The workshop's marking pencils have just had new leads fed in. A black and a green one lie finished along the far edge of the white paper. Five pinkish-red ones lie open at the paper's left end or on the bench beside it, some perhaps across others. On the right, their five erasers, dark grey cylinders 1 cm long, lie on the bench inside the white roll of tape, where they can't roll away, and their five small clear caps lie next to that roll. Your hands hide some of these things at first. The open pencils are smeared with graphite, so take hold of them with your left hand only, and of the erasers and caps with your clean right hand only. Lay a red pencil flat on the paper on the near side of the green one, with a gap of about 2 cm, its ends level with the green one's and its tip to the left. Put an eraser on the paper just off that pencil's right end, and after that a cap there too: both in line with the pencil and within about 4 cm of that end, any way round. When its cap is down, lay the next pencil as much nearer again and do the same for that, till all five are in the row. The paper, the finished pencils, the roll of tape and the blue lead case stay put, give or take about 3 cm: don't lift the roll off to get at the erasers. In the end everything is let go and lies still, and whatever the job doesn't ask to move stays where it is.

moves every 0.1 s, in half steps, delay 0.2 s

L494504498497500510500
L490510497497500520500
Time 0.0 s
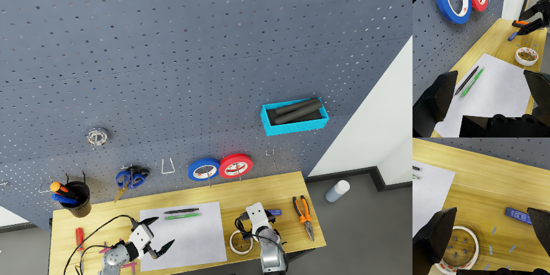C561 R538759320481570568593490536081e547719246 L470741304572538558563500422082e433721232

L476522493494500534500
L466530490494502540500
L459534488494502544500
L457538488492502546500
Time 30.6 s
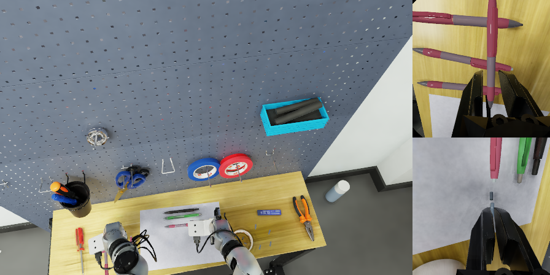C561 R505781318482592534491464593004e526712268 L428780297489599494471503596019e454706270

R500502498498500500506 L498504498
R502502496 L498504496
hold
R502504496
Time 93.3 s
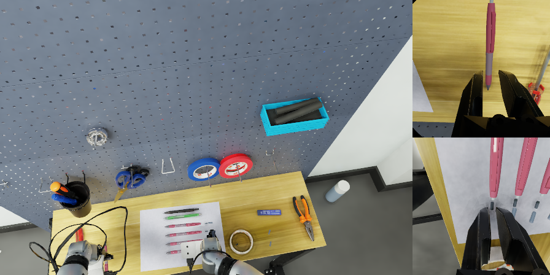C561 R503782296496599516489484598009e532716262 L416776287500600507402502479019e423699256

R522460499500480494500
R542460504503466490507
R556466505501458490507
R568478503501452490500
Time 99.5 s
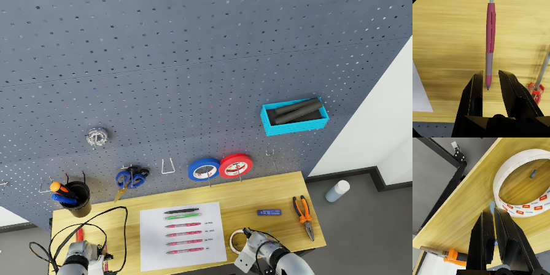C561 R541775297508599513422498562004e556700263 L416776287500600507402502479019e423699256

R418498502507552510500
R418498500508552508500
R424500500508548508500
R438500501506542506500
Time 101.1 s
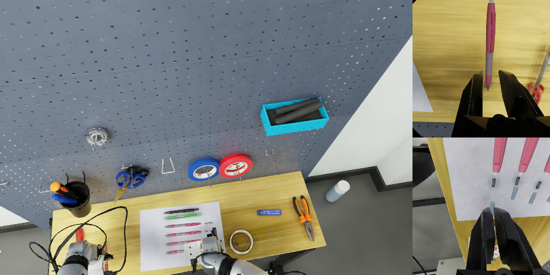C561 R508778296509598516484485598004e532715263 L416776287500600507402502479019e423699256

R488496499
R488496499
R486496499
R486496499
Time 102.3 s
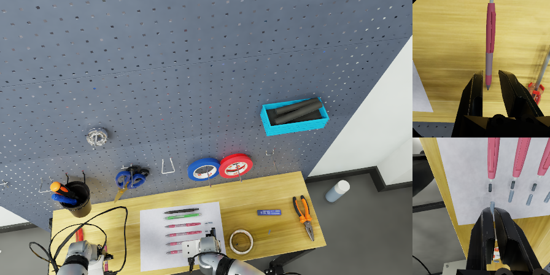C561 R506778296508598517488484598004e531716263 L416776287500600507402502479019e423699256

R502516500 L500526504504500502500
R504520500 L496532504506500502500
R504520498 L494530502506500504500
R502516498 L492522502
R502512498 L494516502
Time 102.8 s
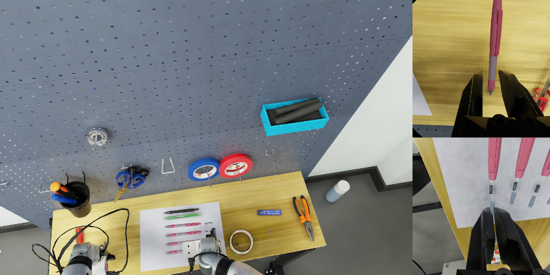C561 R507780296508598518488483598004e530716262 L416780288500600510402502478019e425702257

R502506498 L494510500
R502504498 L494504500
R500502498498500500514
R500504498498500500510
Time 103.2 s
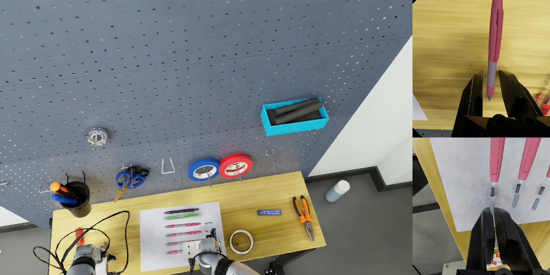C561 R507782296508598518488483598004e529717262 L416783288499599511402502478019e427704257

hold
hold
hold
hold
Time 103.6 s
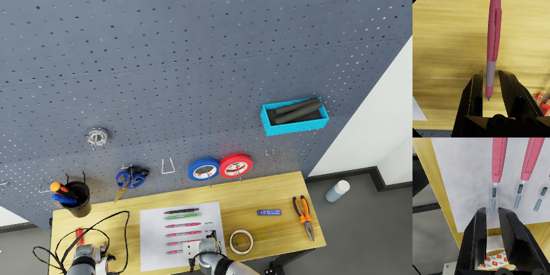C561 R507782296509598517488484598014e529717262 L416783288499599511402501478019e427704257

L500500500500500500481
L500502500500500500481
R500490500 L500502500500500500493
R500480500 L500500500500500500493
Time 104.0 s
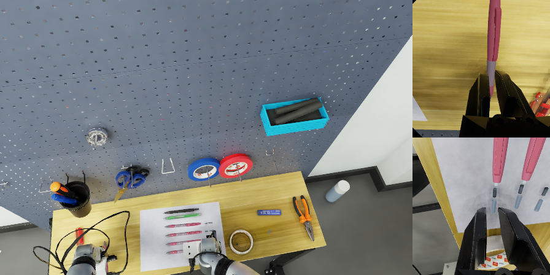C561 R507782296508598517489484598014e530717262 L415783288499599511402501478008e427704257

R498466498498496502500 L500490498500500500493
R504458498498494502500 L502480498
R510462501498490504500 L506468496
R514468501498486506500 L510462497
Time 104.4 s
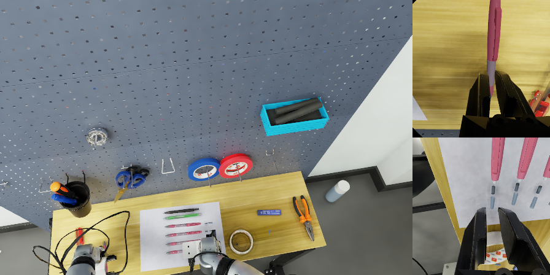C561 R507779296507598516488485598014e532716263 L415782289498599511402500479008e426703257

R518480503496486506500 L520464499500490494493
R516488503496484508500 L530468500500478494493
R514494503496486508500 L554480499500466492493
R518494505496486508500 L572486502502458492493
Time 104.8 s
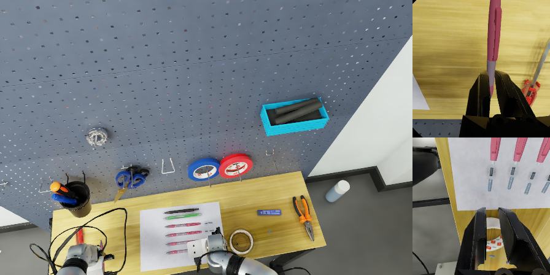C561 R511774296504599514481487597014e538713264 L415776288496599511403499476008e421699254

R518496503496486508500 L586490506504452492493
R520498503496486508500 L588488510504450492493
R520498503496488508500 L592490511504450492493
R520498503496488508500 L590490509504450492493
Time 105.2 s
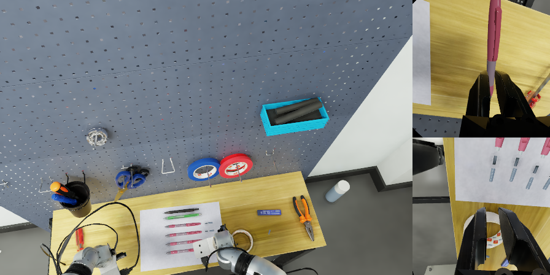C561 R514773297500599512473488595014e543711264 L425775286495599510411500454008e420700250

R524500503496488508500 L586492506506448494493
R524500503496488508500 L584492506506448494493
R526502503496488508500 L582492506506450494493
R526502503496488508500 L580492506504450496493
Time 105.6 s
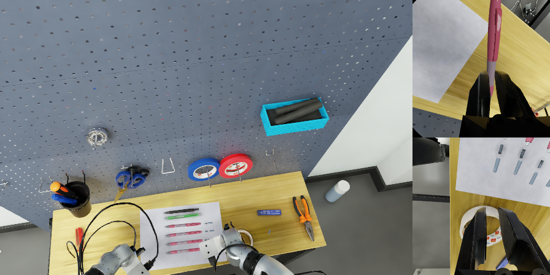C561 R518773297494599509464490593014e547709263 L442775287493599510431502428008e424707249

R526502503496488508500 L578494506504450498493
R526502503496490508500 L576496506506450498493
R526502505498490508500 L572498504506450498493
R528500507498490508500 L574500502506450498492
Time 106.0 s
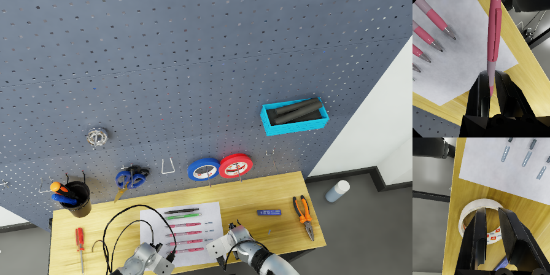C561 R522774297490599506457490590014e550707263 L456775287493599509451504413009e432714250

R526500507498490508500 L568500501504454500492
R524500509500490508500 L558500503504460502492
R520498509500494506500 L544500502504468502492
R518498507500496506500 L536502500504472500492
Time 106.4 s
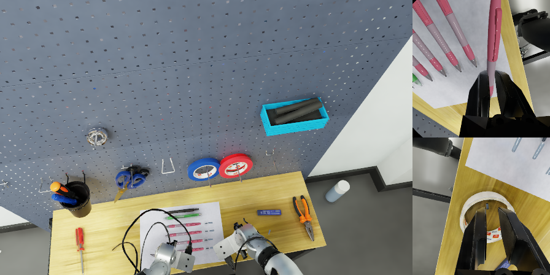C561 R526775298486599503451490586014e551705263 L469775287491599508477506403009e444720251

R516498507500496504500 L534502502504476498492e535498514
R516498507 L532500502502480498492e531496516
R516498507500498502500 L528500497500484498492
R514498505 L528502493500486498492
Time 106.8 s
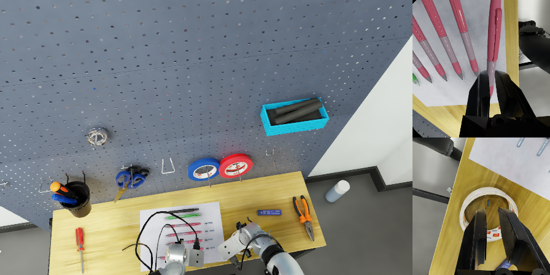C561 R528775298482598501447489584014e552705263 L475776287487599509496508400009e453721253

R514498505500500502500 L524500499502490498492
R510498503500498502500 L524498501502488496492
R512498505500498502500 L522498503504486496492
R512498505500498502500 L524498503504484496492
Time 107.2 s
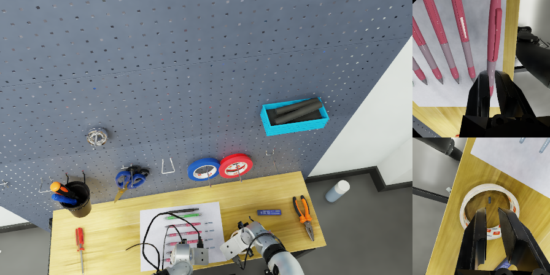C561 R529775298481598501445489583014e552705263 L478777286486599507503507400009e456721254

R510498505 L518496505504490498492
R506498502 L512496505e506494508
R504498504 L510494505
R504498504 L514496499
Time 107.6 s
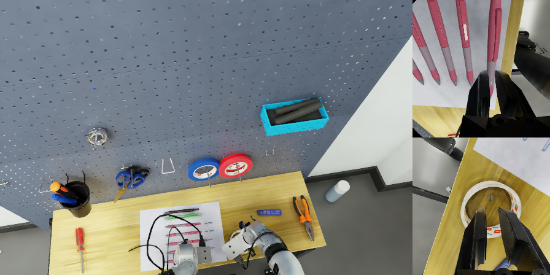C561 R530775298480598500443489582014e551704264 L479777287485599507511509401009e460721254

R504498502 L514498497500502494492
L514496501500502494492
L512496501
L508498498
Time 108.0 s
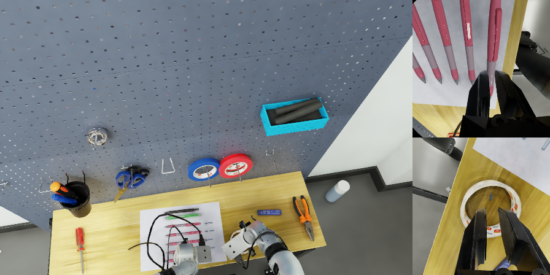C561 R530775299480598500444489582014e551704264 L480777287486599508511509401009e459721255

L504498500
hold
hold
hold
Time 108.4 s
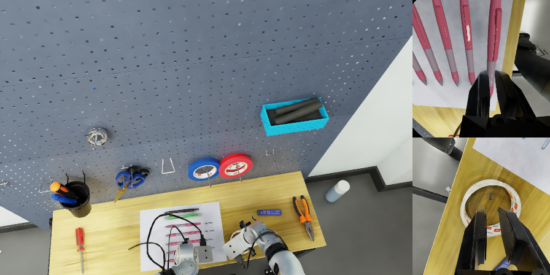C561 R530775299480598500444489582014e551704264 L481776286487599507511509401009e459721255

hold
R496518502 L500510500
R490536501 L498520500
R494542502 L496528498
R498536500500496496500 L496528496
R502524498 L498522496
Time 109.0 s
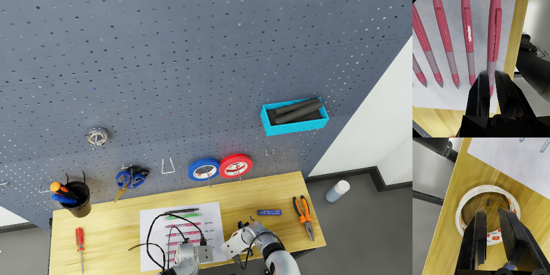C561 R528778299478598501445487583014e549706264 L481778287488599508511509401009e460721255

R502518496 L496516496
R502510496 L496510496
R500508496 L498508496
R500504498 L500506496
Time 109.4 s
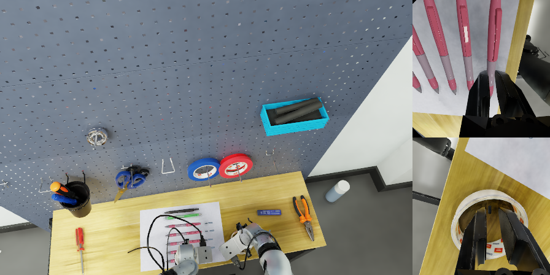C561 R527783299479598501445488583014e545708266 L481781287488599508512509401009e461721254

R502504496 L500504496
R502504496500496498490 L498504496498500502514
R500506496500496498490 L498504496498500502512
R500504496 L498504496500500500508
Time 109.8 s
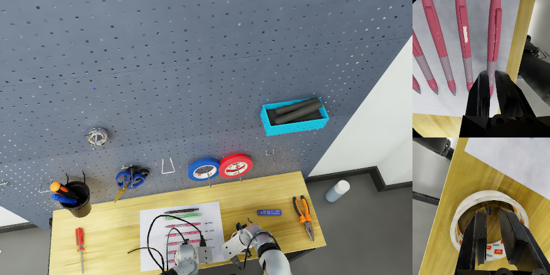C561 R527783299479598501445487582007e544708266 L481782287488599507512509401011e462721254

R500504496
R502492498 L502490500
R506480500 L500480500
R504466498 L492464502504500496500
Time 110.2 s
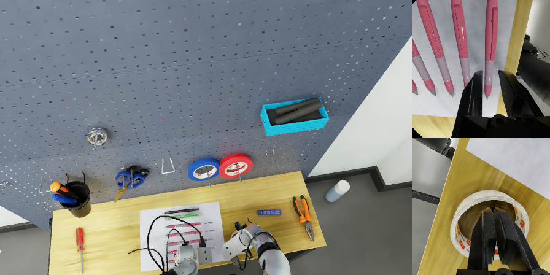C561 R528783299480598501444487582003e545708266 L481782286488599507512508401019e461721254

R504456498 L486452505508500492500
R488456495500510504500 L468448508513500487500
R474462493502518504500 L456448508515500481500
R474474495502516504500 L466462506513500485500
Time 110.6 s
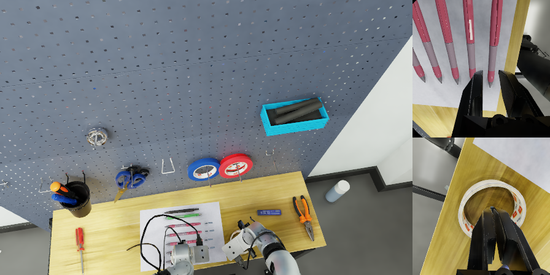C561 R530777299482598501443489581003e550705264 L478776287490599510513511401019e455721254

R456486490502522502500 L467466512515500483500
R439496481502530500500 L453472516515500481500
R447496483502526500500 L455478514511498485500e443486479
R447498483504526500500 L463476518513500483500e451484477
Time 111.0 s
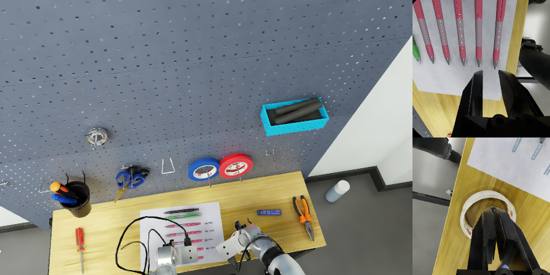C561 R524774297481598503452488587003e552705262 L470770287499599516514516402019e444721250

R447502483504526500500 L461480516513500483500
R445504481504524500500 L455482514513498485500
R459504488506522500500 L465482516513498485500
R467508488504520500500 L469486514511498487500
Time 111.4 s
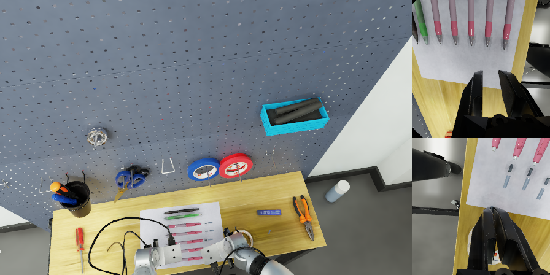C561 R514775292482598506467488593003e549710260 L461768289507597522516521403019e434718245

R471508488504518500500 L471488513509498488500
R476506493504514500500 L475488513508498490500
R482504493504510500500 L478490509506498494500
R482502493502508500500 L480492507506498496500
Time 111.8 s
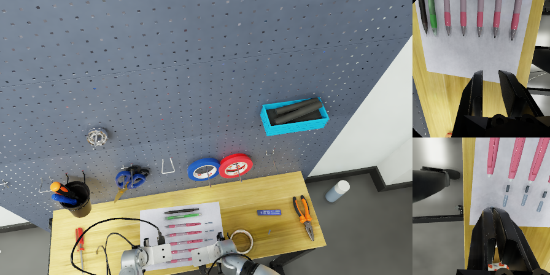C561 R507777290483598510478486596003e545714259 L456766290514595527518524405019e429717240

R482502493502510500500 L482494507506498494500
R482504493502510502500 L480494507506498494500
R484504493502512502500 L480494507506498492500
R486502495502510502500 L482494505506496494500
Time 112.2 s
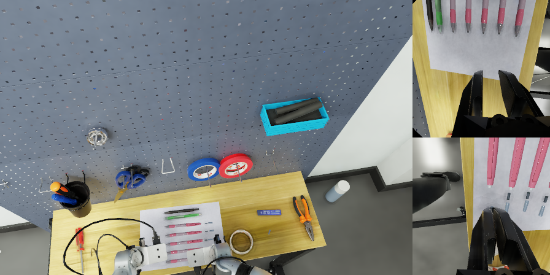C561 R505777289484598512484485598003e542716258 L454765291518594530519527405019e428716238

R492500500502506500500 L486496505
R496498502 L488496505
R498498502 L490496503
R496498502 L488498501
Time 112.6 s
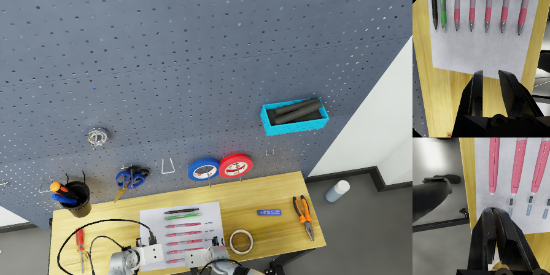C561 R503778288485598513488485598003e541717257 L453765291521592533520528406019e427715236

R494498502 L490498501
R494498502 L494498502
R496496502 L496498502
hold
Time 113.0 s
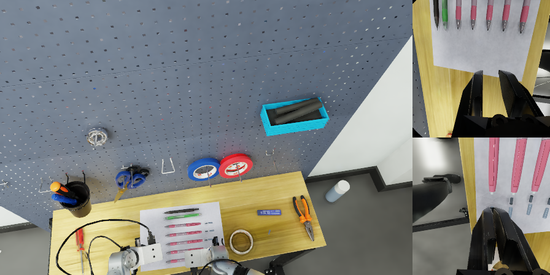C561 R503778288485598513489485598003e540717257 L452765292520592533521529407019e426715236

hold
hold
hold
hold
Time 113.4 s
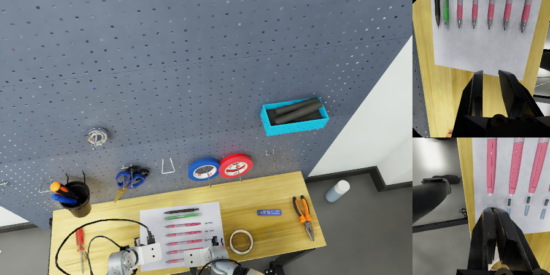C561 R503778288484598514488484598003e540717257 L451765292520592533521529407019e426715236

R498510498
R498518498
R498522500
R498520500
R498514500
R500510500
